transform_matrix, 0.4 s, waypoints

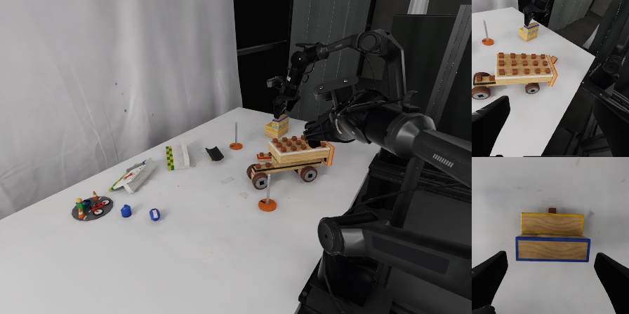R 430 -332 108, 25 0 -97, -2 -100 0, 99. L 100 89 248, 35 -81 -47, -82 -51 27, 99. Camera -47 715 497, 50 -73 -47, -83 -56 0
right matrix: 0.967 -0.023 0.252 0.430 -0.023 -1.000 -0.003 -0.332 0.252 -0.003 -0.968 0.108; gripper: 0.099
left matrix: 0.458 -0.817 0.349 0.100 -0.290 -0.509 -0.810 0.089 0.840 0.270 -0.470 0.248; gripper: 0.099

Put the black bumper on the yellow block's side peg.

right matrix: 0.968 -0.029 0.250 0.437 -0.029 -1.000 -0.006 -0.336 0.250 -0.001 -0.968 0.053; gripper: 0.100
left matrix: 0.458 -0.817 0.350 0.100 -0.288 -0.509 -0.811 0.089 0.841 0.271 -0.469 0.248; gripper: 0.100
